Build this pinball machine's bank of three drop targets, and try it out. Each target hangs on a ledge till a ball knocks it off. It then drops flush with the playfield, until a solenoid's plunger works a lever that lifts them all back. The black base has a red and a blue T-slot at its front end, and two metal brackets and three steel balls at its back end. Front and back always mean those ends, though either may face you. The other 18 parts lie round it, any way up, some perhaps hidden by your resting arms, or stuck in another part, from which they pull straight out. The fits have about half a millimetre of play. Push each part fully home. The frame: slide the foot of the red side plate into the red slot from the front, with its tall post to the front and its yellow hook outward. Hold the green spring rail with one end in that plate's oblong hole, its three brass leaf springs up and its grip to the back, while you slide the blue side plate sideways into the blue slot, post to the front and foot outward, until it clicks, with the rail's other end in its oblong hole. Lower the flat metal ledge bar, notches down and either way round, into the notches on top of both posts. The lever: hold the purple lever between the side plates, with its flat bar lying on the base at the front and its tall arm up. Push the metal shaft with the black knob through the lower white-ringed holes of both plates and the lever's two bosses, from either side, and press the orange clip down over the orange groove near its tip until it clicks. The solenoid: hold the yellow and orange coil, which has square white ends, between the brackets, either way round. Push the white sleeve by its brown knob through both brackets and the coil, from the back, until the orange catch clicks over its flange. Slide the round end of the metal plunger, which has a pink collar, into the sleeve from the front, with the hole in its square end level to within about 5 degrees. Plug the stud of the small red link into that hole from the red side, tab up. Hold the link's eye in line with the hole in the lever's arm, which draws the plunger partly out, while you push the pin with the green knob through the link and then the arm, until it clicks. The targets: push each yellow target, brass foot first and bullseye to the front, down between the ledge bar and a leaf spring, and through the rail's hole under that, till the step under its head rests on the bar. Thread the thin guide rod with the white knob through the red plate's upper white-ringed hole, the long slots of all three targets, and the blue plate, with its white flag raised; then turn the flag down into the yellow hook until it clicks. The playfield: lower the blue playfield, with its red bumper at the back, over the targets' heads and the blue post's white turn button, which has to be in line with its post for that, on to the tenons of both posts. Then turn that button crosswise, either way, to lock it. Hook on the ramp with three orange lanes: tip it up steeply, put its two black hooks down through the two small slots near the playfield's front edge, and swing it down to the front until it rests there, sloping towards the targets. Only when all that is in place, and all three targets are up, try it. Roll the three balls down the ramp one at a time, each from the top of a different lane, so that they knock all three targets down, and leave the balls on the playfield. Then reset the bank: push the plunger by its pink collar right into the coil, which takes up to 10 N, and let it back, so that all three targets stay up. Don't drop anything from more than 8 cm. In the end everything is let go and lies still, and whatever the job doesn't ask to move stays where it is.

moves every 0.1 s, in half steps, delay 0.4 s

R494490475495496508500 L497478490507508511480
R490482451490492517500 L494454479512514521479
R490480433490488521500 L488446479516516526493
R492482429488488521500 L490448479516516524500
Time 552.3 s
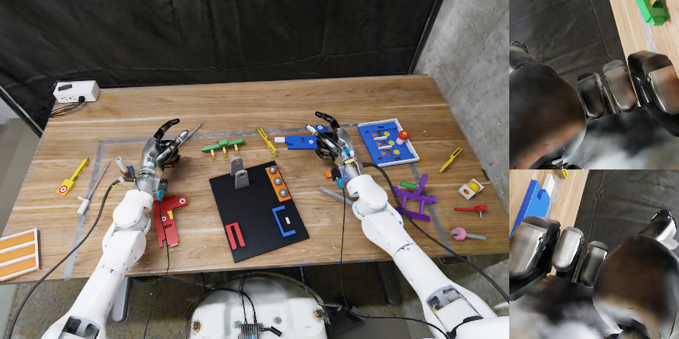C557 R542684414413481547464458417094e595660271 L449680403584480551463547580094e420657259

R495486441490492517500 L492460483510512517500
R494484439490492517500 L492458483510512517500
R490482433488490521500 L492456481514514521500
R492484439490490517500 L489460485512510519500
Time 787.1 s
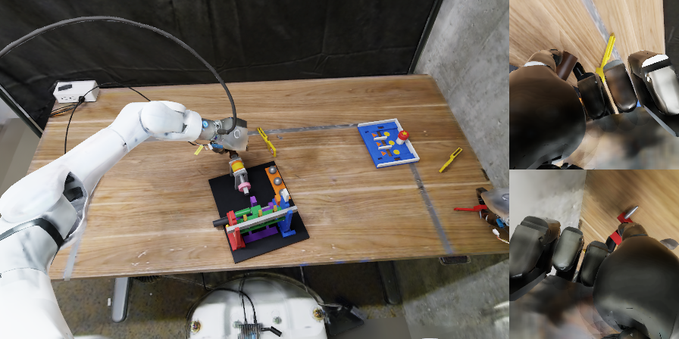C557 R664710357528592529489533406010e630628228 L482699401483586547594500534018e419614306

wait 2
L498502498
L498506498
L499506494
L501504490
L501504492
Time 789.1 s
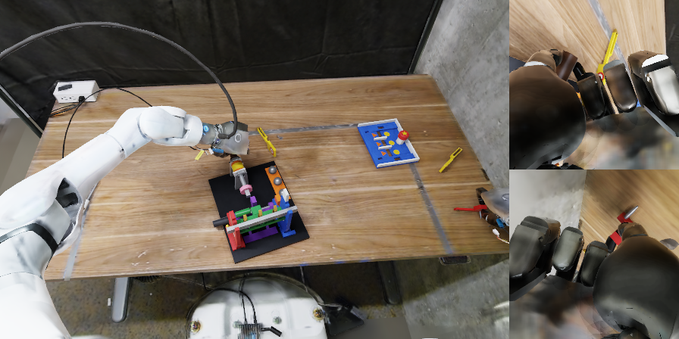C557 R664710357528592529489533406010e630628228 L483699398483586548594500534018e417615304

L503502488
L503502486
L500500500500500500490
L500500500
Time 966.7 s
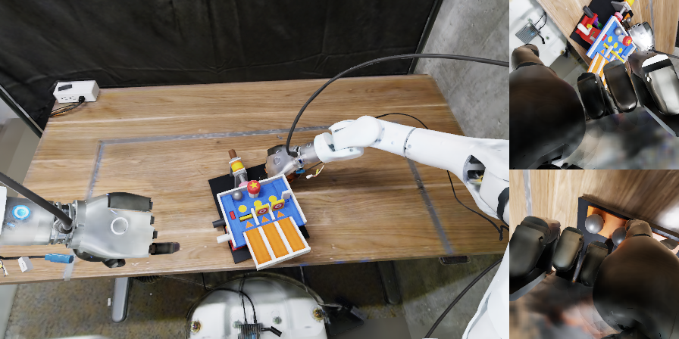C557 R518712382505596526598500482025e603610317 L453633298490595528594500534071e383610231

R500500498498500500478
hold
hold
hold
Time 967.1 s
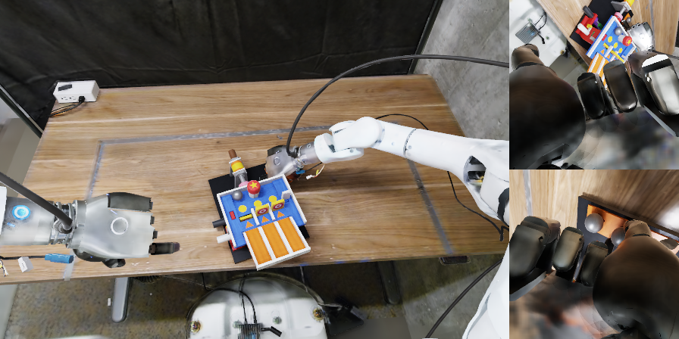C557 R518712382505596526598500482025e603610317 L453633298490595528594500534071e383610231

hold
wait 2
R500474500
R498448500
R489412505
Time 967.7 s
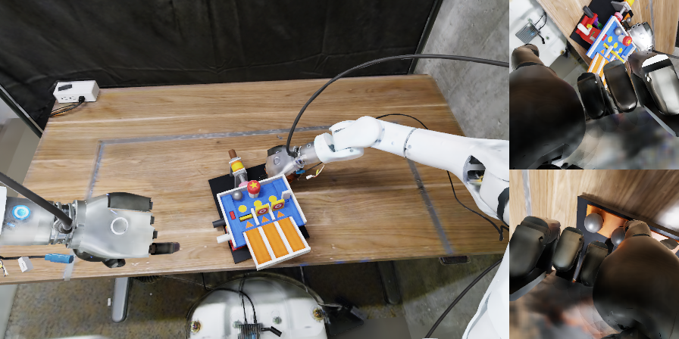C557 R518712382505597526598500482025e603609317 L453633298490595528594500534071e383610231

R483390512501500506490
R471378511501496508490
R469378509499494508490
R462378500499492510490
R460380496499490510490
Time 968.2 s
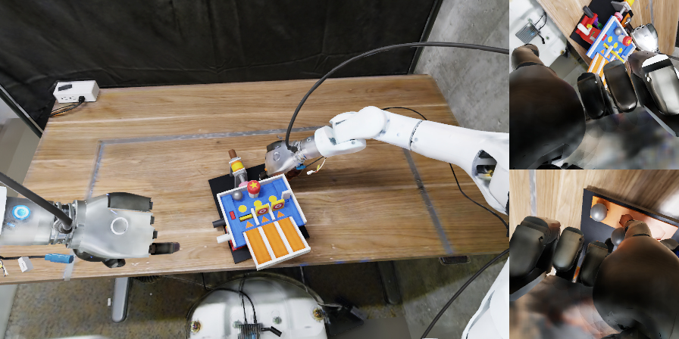C557 R516699379504597523598500483025e605604317 L453633298490595528594500534071e383610231

R464384481499486510490
R466386475499486508490
R474394455501484506490e511472495
R481402442503482506490e519476488
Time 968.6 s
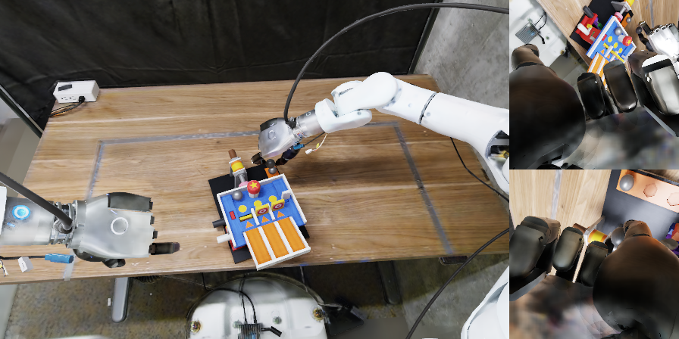C557 R509678377498598520599505488025e606596318 L453633298490595528594500534071e383610231

R492426437504484504490
R501448444504488502490
R503456442504488502490
R503470466504492500490
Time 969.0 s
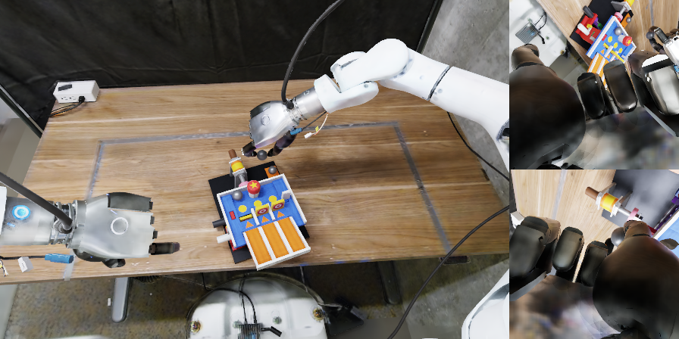C557 R504658367491598518600509501025e607590318 L453633298490595528594500534071e383610231

R505476464504494500490
R507476448504492500490
R508474434504488500490
R505480462504494500490
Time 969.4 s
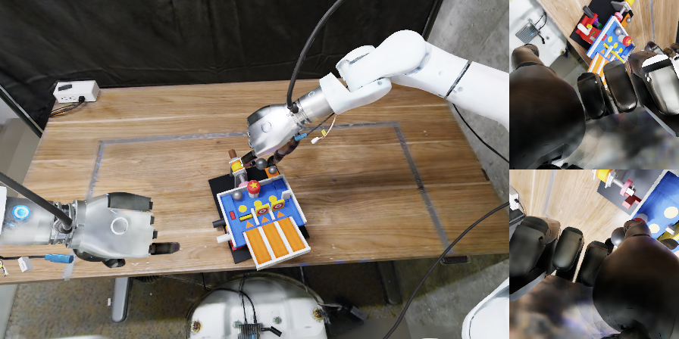C557 R504651355490598518599509510025e612587314 L453633298490595528594500534071e383610231

R508488461504494500490
R511490447506492499490
R514492433506490499490
R508490461504494500490e518508480
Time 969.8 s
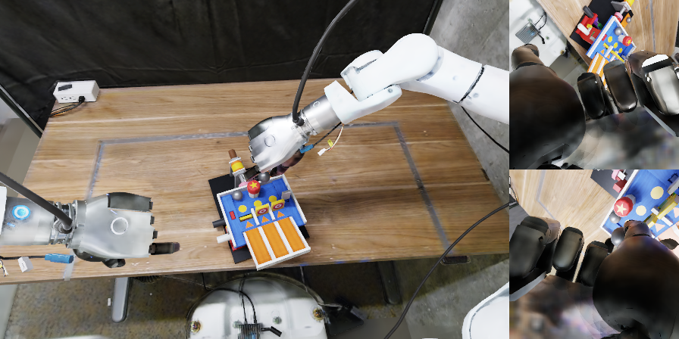C557 R506648343489598519598507517025e617585310 L453633298490595528594500534071e383610231

R509498463504496500490e518512480
R511504447506494499490
R516510431506490497490
R510504461504494498490
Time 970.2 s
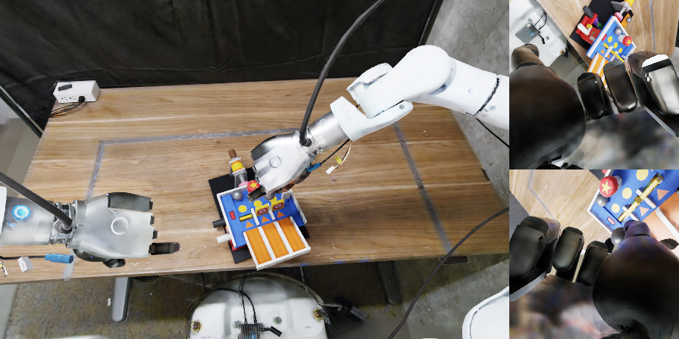C557 R508648333490597521597505523025e620585306 L453633298490595528594500534071e383610231

R509516469504496500490
R512532459504494498490
R515538447502492498490
R507522469
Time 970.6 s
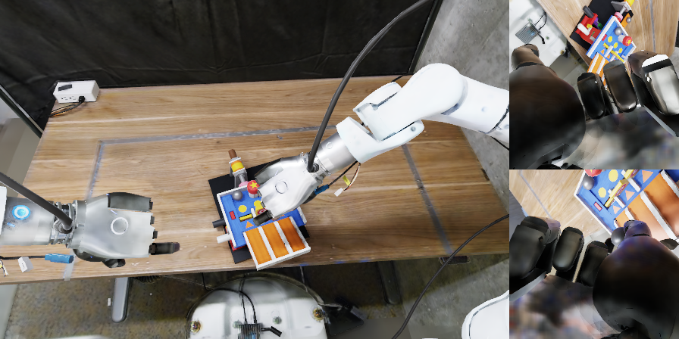C557 R511650322490597524596502529025e624587301 L453633298490595528594500534071e383610231

R503526484
R503532492502500500490
R503534488
R501526490
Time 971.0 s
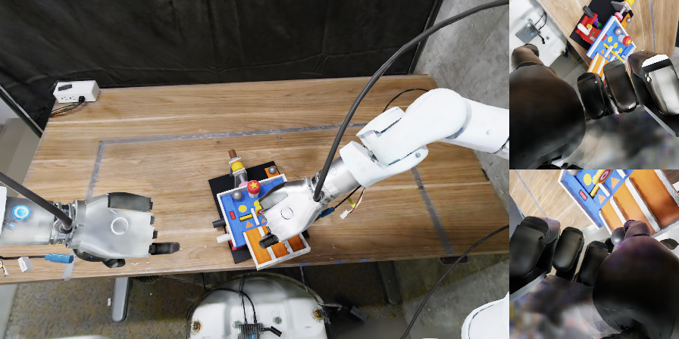C557 R513656314490596525594501533025e626589298 L453633298490595528594500534071e383610231

R500516496
R500514500
R498514502
R500514502
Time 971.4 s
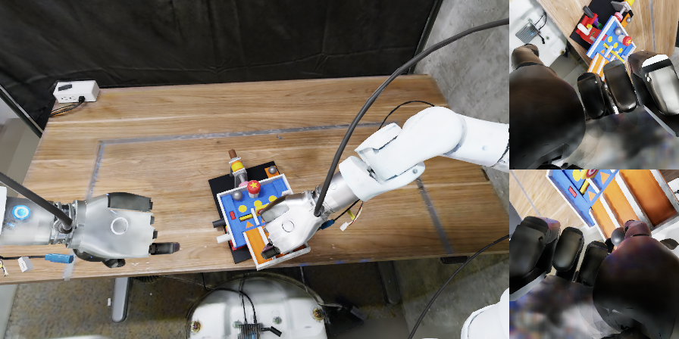C557 R514662312491596526594500534025e627591297 L453633298490595528594500534071e383610231

R498512502
R498514502
R498514502
R498508502
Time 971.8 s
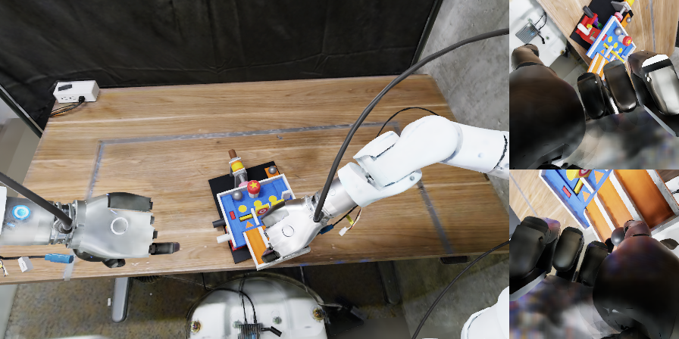C557 R514665312491596525594500534025e627592297 L453633298490595528594500534071e383610231

Re500512500
R498498504
R498496502
R498496504
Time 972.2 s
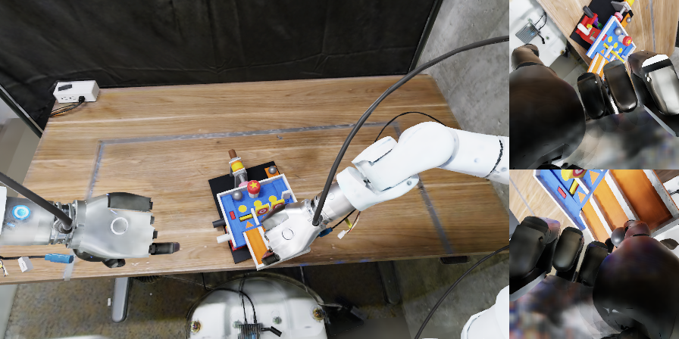C557 R514667312491596525594500534025e627594297 L453633298490595528594500534071e383610231

R498496504
R498498504
hold
hold
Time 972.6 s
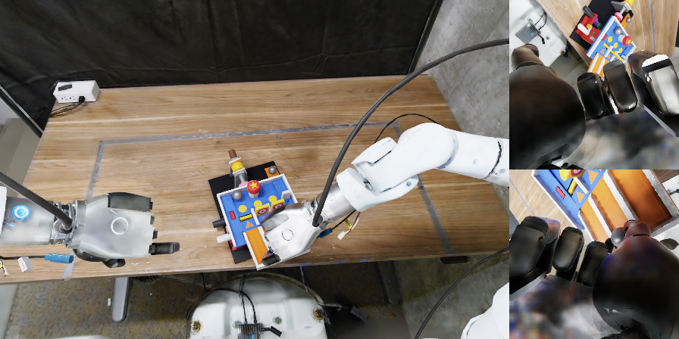C557 R514667312491596525594500534025e627595297 L453633298490595528594500534071e383610231

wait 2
R500502500500500498514
R500502500500500498508
R498502500500498500516
R500502500500500500512
R502502500502500500506
hold
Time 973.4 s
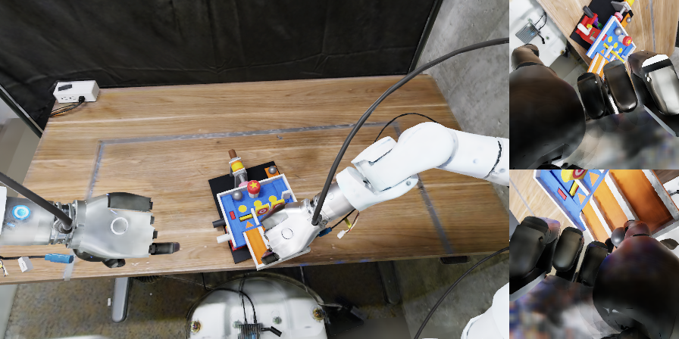C557 R514667312491596525594500533029e627595297 L453633298490595528594500534071e383610231

hold
hold
R502496504500500500505
R501492506500500500505
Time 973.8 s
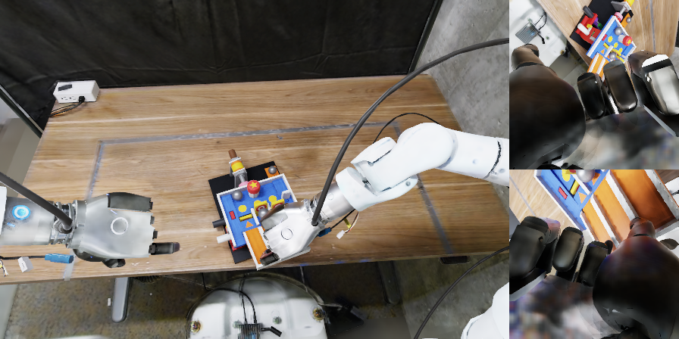C557 R513667312490596526594500534038e627595297 L453633298490595528594500534071e383610231

R499492506
R498494502
hold
hold
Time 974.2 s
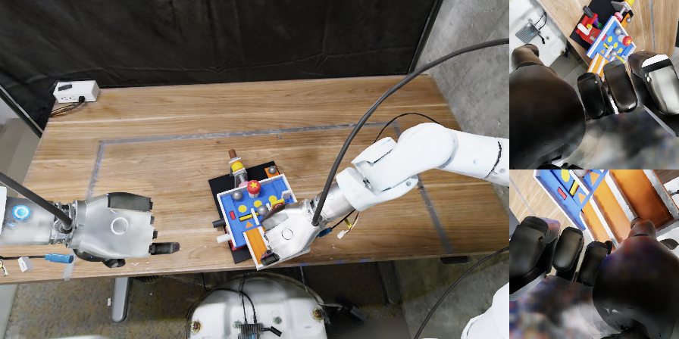C557 R514667312491596526594500533042e627595297 L453633298490595528594500534071e383610231

hold
R500472498
R500446496
R501450530500508500500
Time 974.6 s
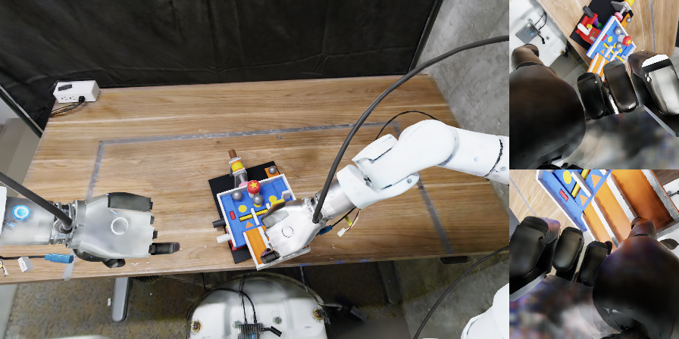C557 R514666312491596525594500533042e627593297 L453633298490595528594500534071e383610231

R502466564500514500500
R500480564500514500500
R498490562498514502500
R498498568496514502500
R499502574494516499500
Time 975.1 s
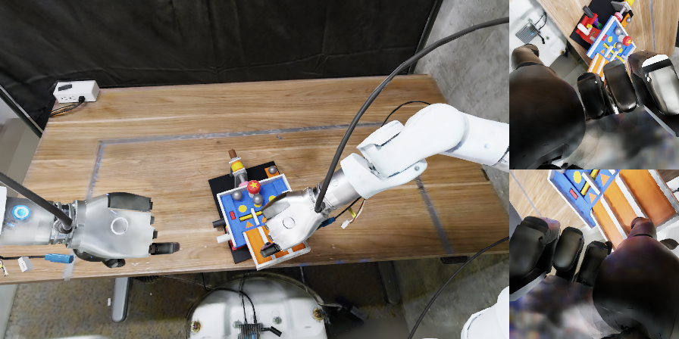C557 R514658317492597525596501529042e627591298 L453633298490595528594500534071e383610231

R498502544496510500500
R498504546498510500500e489514513
R498506560496514502500e486518517
R497506572494518501500
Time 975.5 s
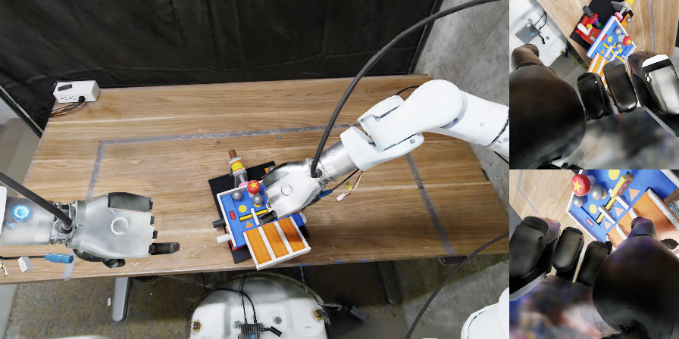C557 R514657331494597523598502519042e624591301 L453633298490595528594500534071e383610231

R498504544496512502500
R498506544496512502500
R499512558494516501500
R499516574494520499500
